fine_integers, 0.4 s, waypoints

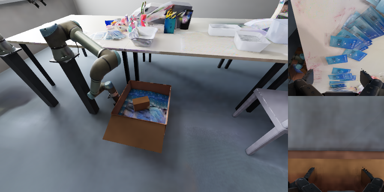R 14 -690 -555, -2 -25 -97, 100 -6 0, 87. L 416 93 274, 3 -57 -82, 100 6 0, 88. Camera -739 -1131 450, 68 15 -72, 20 -98 -2
1368,-68984,-55532,21514,20235,-2783,8738,41604,9349,27427,18099,19204,-5768,8756

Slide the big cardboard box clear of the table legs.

1318,-70055,-55037,21453,20213,-2879,8756,41582,9360,27414,18191,19153,-5803,8732
